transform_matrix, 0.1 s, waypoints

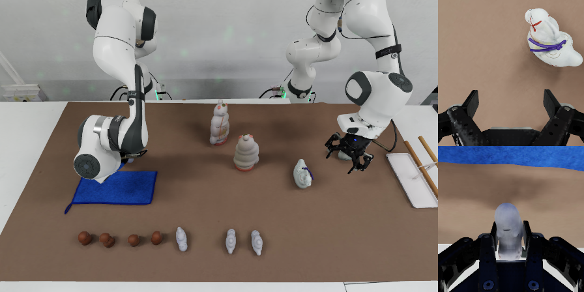R 460 -378 57, -66 -1 -75, 4 -100 -2, 35. L 564 410 122, 16 -14 -98, -76 -65 -3, 85. Camera 1036 -40 875, -59 2 -80, 1 100 2
right matrix: 0.751 0.035 -0.660 0.460 0.039 -0.999 -0.010 -0.378 -0.660 -0.018 -0.751 0.057; gripper: 0.035
left matrix: 0.629 -0.762 0.155 0.564 -0.748 -0.647 -0.145 0.410 0.211 -0.025 -0.977 0.122; gripper: 0.085

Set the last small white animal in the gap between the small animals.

right matrix: 0.736 0.105 -0.669 0.464 0.079 -0.994 -0.069 -0.378 -0.673 -0.002 -0.740 0.075; gripper: 0.000
left matrix: 0.610 -0.780 0.142 0.528 -0.766 -0.626 -0.149 0.427 0.205 -0.018 -0.979 0.129
